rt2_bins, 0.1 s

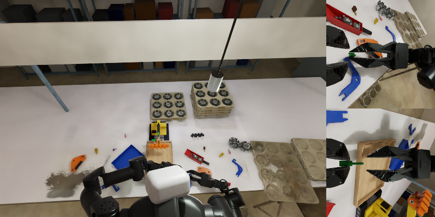R 308 -176 76, 47 80 -38, 86 -30 42, 12. L 308 -130 109, -5 -85 -53, -86 30 -41, 26. Camera -57 16 1258, 64 -3 -77, -5 -100 0

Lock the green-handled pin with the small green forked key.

0 128 128 128 128 128 128 255 128 127 127 128 128 128 196
